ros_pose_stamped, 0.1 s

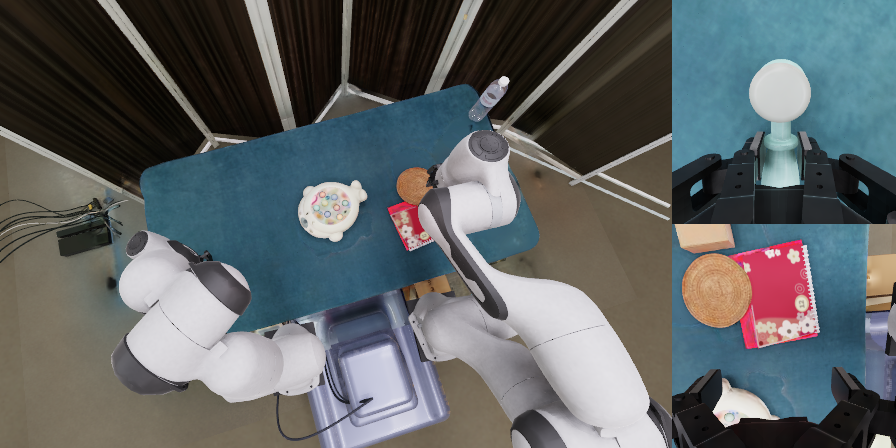R 324 -250 312, -1 0 -100, -100 -1 1, 85. L 299 491 43, -19 -13 -97, -57 82 0, 25. Camera 130 66 1164, 21 -4 -98, -21 -98 0
right_pose: {position: {x: 0.3239, y: -0.2498, z: 0.3119}, orientation: {x: 0.710, y: -0.704, z: -0.002, w: 0.004}}
right_gripper: {position: 0.0850}
left_pose: {position: {x: 0.2993, y: 0.4912, z: 0.0426}, orientation: {x: 0.299, y: -0.947, z: 0.035, w: 0.111}}
left_gripper: {position: 0.0249}

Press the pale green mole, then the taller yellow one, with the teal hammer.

left_pose: {position: {x: 0.3003, y: 0.4926, z: 0.0375}, orientation: {x: 0.298, y: -0.948, z: 0.035, w: 0.111}}
left_gripper: {position: 0.0131}
